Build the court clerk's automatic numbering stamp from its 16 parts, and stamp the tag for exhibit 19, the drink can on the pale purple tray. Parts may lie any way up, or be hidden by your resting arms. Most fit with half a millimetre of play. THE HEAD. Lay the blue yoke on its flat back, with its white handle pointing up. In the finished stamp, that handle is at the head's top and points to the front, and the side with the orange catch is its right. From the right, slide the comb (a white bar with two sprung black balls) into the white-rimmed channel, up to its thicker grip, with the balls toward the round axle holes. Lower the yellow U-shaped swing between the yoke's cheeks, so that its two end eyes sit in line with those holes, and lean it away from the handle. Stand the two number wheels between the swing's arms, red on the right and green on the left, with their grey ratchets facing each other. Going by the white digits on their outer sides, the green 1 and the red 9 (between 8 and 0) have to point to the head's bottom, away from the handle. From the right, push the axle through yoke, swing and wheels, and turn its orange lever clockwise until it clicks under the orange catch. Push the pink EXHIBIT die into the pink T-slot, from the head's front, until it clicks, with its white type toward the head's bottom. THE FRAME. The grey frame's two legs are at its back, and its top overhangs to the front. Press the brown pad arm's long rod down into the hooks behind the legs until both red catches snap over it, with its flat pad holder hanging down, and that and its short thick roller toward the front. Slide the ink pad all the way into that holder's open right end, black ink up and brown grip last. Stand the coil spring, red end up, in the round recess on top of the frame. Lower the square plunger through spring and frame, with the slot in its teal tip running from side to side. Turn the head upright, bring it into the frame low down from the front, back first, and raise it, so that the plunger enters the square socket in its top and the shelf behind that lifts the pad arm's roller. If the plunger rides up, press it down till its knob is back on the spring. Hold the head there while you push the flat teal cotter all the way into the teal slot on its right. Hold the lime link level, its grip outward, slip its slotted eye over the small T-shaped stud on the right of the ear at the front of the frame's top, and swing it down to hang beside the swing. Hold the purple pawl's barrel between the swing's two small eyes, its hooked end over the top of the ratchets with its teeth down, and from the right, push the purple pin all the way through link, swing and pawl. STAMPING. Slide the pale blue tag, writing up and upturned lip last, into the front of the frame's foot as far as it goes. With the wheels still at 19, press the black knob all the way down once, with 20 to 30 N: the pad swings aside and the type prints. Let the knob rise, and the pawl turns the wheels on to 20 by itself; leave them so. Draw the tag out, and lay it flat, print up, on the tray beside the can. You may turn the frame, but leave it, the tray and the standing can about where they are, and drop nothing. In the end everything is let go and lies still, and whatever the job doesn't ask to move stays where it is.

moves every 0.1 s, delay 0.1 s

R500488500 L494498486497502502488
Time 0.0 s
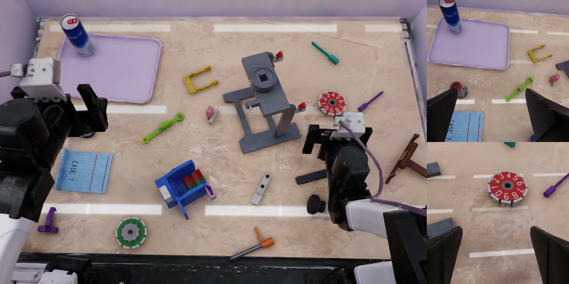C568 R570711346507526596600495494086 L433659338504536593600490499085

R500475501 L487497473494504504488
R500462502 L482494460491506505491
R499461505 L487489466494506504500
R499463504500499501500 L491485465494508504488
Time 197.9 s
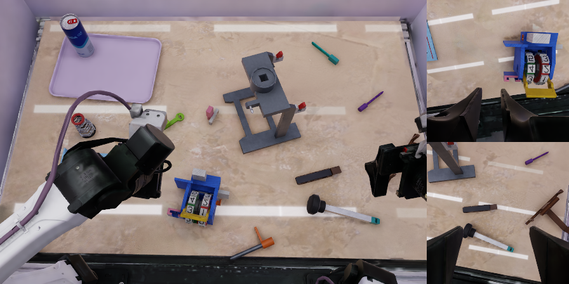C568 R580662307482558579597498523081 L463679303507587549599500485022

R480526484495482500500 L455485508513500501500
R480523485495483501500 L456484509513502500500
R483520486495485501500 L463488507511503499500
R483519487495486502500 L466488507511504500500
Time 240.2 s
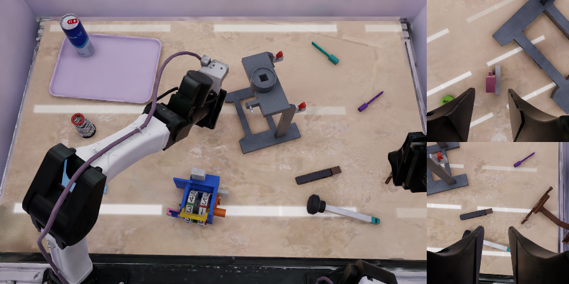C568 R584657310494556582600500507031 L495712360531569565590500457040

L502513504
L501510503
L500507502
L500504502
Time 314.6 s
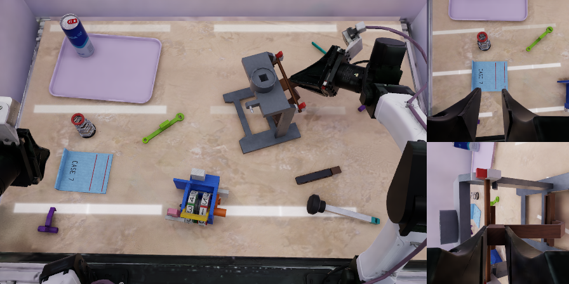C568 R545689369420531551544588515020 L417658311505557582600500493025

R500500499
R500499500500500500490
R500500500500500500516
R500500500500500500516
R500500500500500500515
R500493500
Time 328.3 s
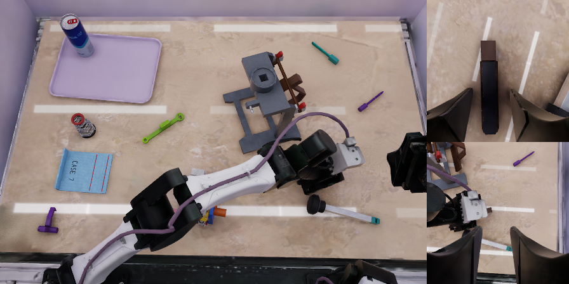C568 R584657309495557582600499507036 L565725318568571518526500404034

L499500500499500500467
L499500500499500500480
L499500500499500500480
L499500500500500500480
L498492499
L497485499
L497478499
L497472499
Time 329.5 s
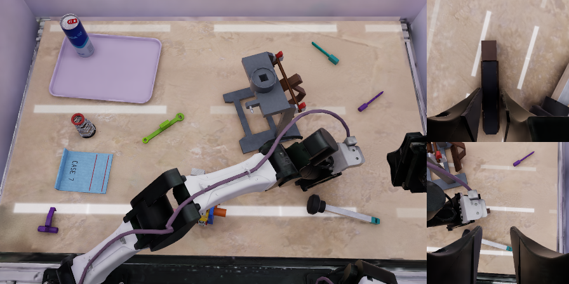C568 R584657309495557582600499507036 L564722318565574517526499404021

L504471502502500496490
L503474501502500496490
L504473502502500495490
L505472503502500495490
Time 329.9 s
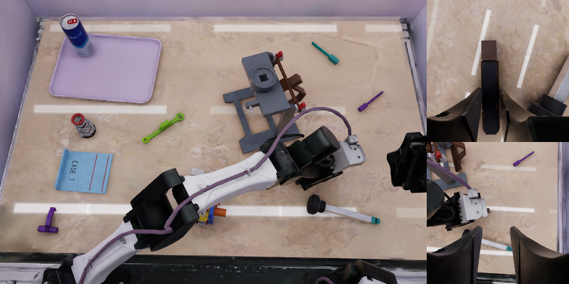C568 R584657309495557582600499507036 L564722317564575516526499404021

L505473503502500495490
L505474503502500495490
L504481502502500496490
L502492501
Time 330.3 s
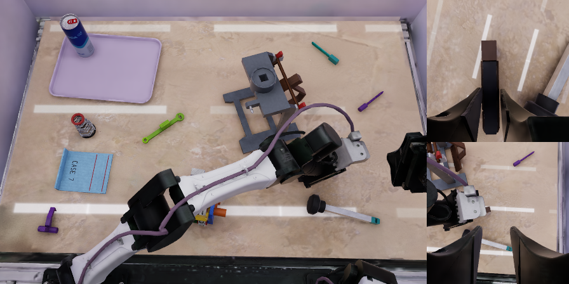C568 R584657309495557582600499507036 L565715318567572518526500404021

L501503500
L500509500
L500509500
L500509500
L500509500
L500508500
L500508500
L500509499
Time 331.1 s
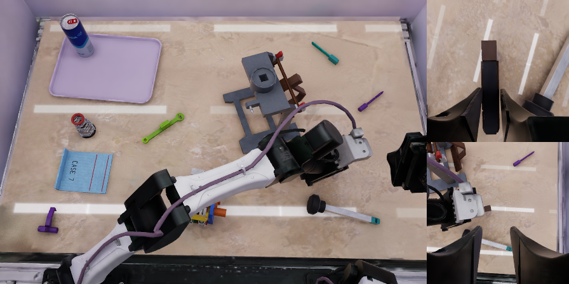C568 R584657309495557582600499507036 L565713318568571519526500404021

L499509499
L499509499
L499509499
L498510499
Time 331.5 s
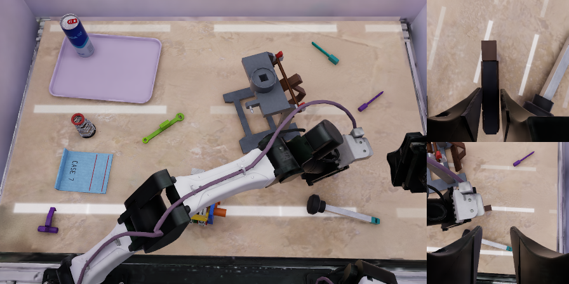C568 R584657309495557582600499507036 L566713318569570519526500404021

L498509499
L498507499
L498503499
R499507500498500502500 L492498497502504500490
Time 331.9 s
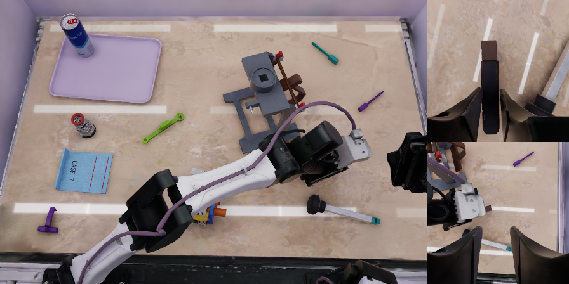C568 R584657309495557582600499507036 L566715318568571518526500404021

R497513501496499503500 L485494496504509499490
R491516498495496507500 L479489495506513498490
R485518495493493510500 L481469496509516494490
R481519492492492513500 L481445498514518490490
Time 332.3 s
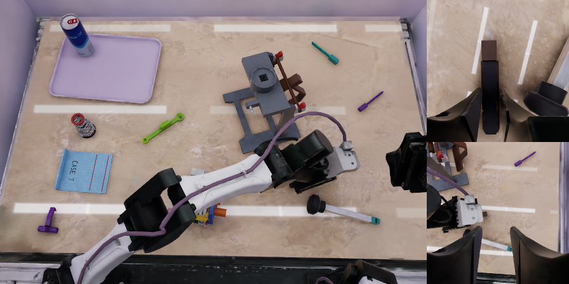C568 R582658310491557582600502509036 L559724314564576512519500402021

R479520490491491514500 L476438495516520490490
R481519489491492512500 L479445493515518492490
R476520486491490514500 L478448491515520493490
R472521484490488517500 L475454490515521494490
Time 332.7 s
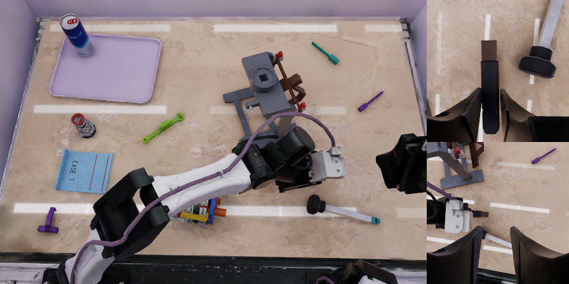C568 R578659309480558579598512516036 L551712313570571510504509401021

R475520485490489516500 L475464491513518496490
R474519484490489517500 L471465489512518497490
R472517484491488517500 L468466486511518498490
R472517484491488517500 L466471483509518500490
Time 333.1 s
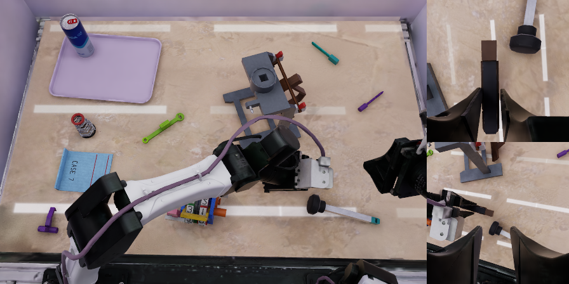C568 R572662307466558574594526523036 L543707310571570505489518402021

R468516482491486518500 L463467482511520500490
R465515482491484520500 L462464482512522498490
R469514483491486517500 L468471484510518499490
R468514483491486518500 L466469483510519498490
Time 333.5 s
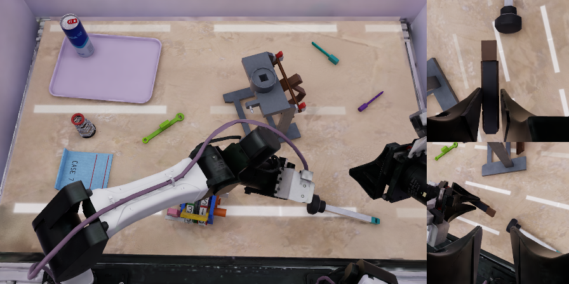C568 R565664304450555567586540531036 L533700306572570500474527407021

R467512482492485519500 L466469482511521498490
R471512483492487517500 L468477482509518499490
R471510484493487518500 L467472482511519499490
R469507486494486519500 L468467481512520498490
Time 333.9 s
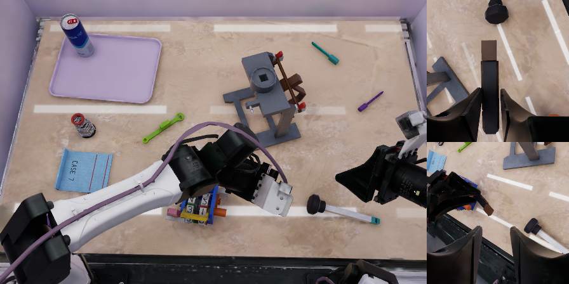C568 R559667303437551559577552537036 L525692303573568497462536415021

R472507488495488518500 L471473482510518499490
R471508487494487519500 L468470484511518499490
R470508485493487520500 L466469485512518499490
R473507485493488518500 L470476486510515500490
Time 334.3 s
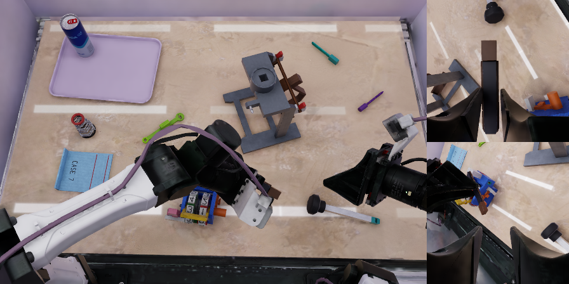C568 R552669301425543550565563543036 L518684301574567494452547426021

R471507483491487520500 L478483487507512500490
R470506481490486521500 L487492487503508500490
R465507477490483524500 L491499489500506501490
R465506475491482524500 L492499490499504501490
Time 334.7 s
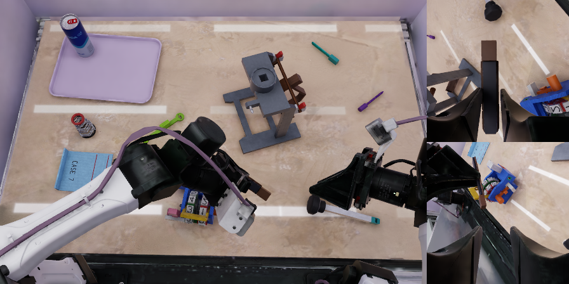C568 R544672297413533537548574546036 L515680300574567494448552433021

R474502480493487519500 L493499490499504501490
R478500484494489517500 L493499491499504500490
R480500487494490515500 L494498492499503500490
R480502486494490514500 L495497494
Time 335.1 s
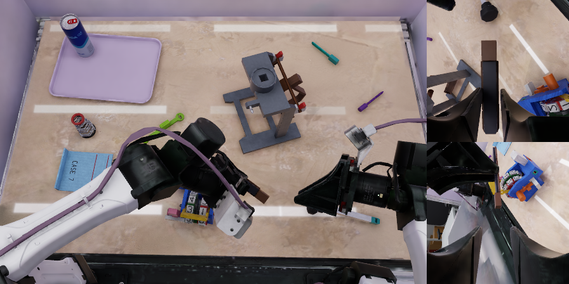C568 R537675294406522526532582548036 L513680299573567491445551434021

R483503490494492510500 L497497497
R487502496495495506500
R490502498496497503500
R491505499496498501500
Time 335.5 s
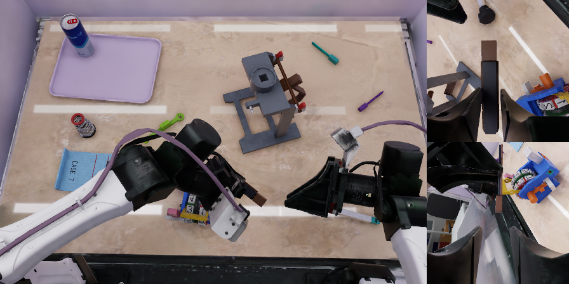C568 R533675293403516520524584548036 L513679298574567490445551434021

R492508498495499500500
R492511499495499498500
R493512499495500498500
R495511499495500498500
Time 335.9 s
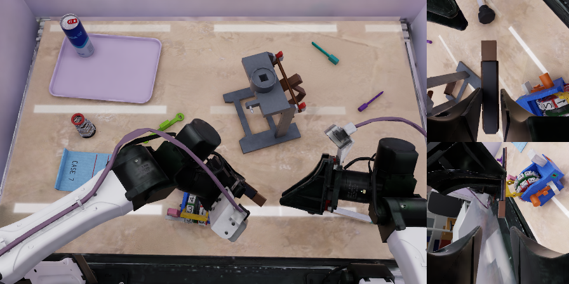C568 R531675294403516518523584549036 L513679298574567490445551434021

R498511498494501499500
R499511497494501499500
R499511496494500499500
R499511496494500499500
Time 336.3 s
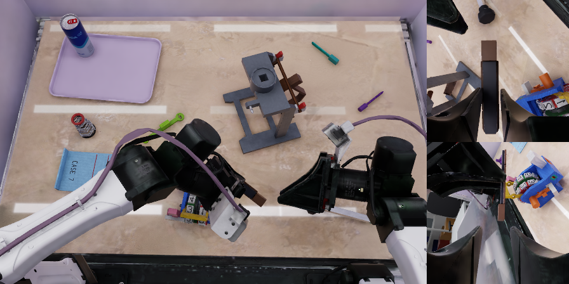C568 R530675294403517519524584548036 L513679298574567490445551434021

R499510496495500499500
R500507496496500499500
R500504497
R500501498
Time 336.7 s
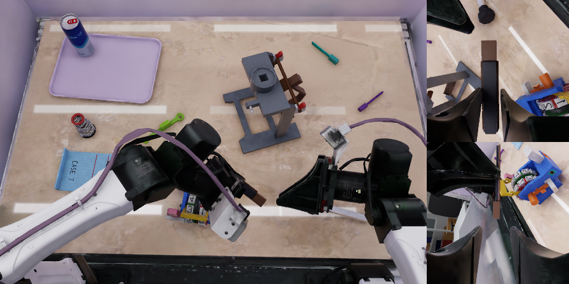C568 R530678293403518518525586545036 L513679298574567490445551434021

hold
hold
hold
hold
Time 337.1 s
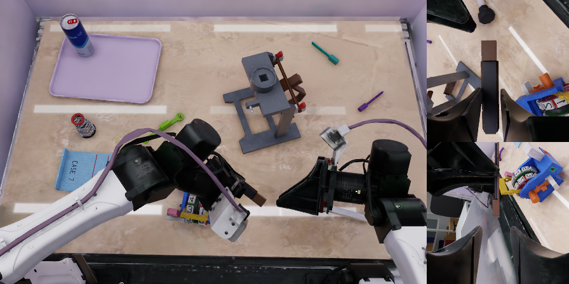C568 R530678293403519518525587543036 L513679298574567490445551434021

hold
hold
R496499502502501500500
R491498504503502500500
R488499505503503500500
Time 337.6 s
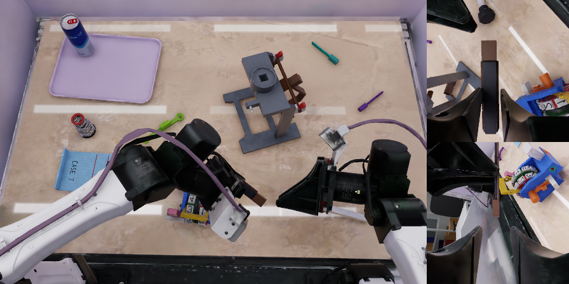C568 R529678293403519518525586544036 L513679298574567490445551434021

R487498507503503501500
R488498509502504501500
R489499510501504501500
R491500510500504501500
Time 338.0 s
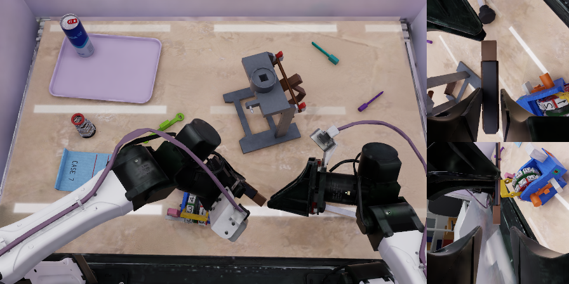C568 R525679293403519518525586544036 L513679298574567490445552434021

R494500509500504501500
R494500507500503501500
R493500505
R491500503500500501500
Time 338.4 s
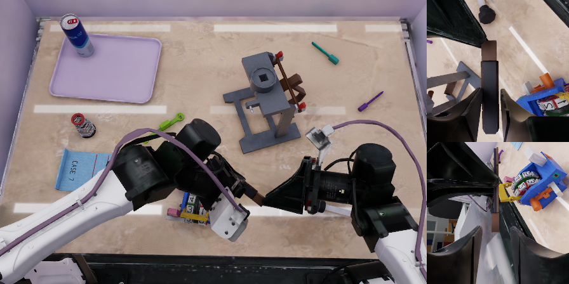C568 R523680294404519519526586544036 L513679298574567490445552434021

R494500503
R497499504
R499498504
R500498504
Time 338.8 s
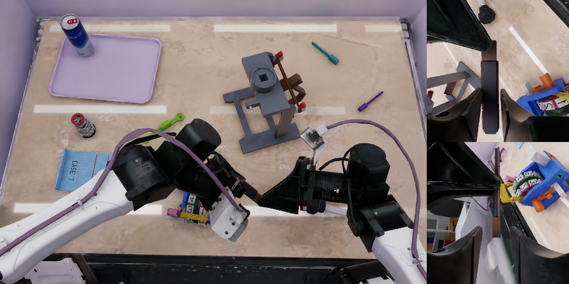C568 R521680294403519517525587543036 L513679298574567490445551434021

R500498503
R500498503
R500499503
R500499502
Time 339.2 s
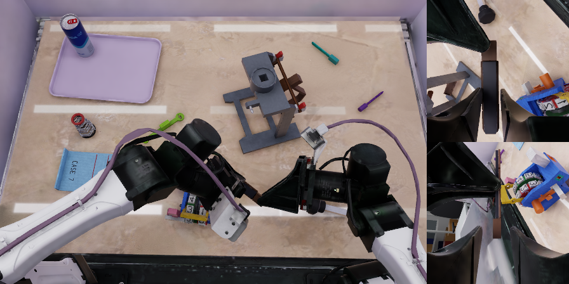C568 R521680294403519518525587543036 L513679298574567490445551434021

hold
R500500501500501500464
R500500500500501500464
R500500500500500500478
